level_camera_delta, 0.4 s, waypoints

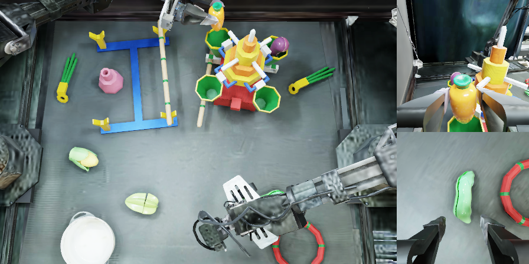R 144 849 51, 27 95 15, 49 0 -87, 44. L 43 701 461, 94 12 -31, -30 -8 -95, 33. Camera 908, 0 97 26, 100 0 0

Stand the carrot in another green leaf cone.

R500500500500500500499 L503537495497497498467
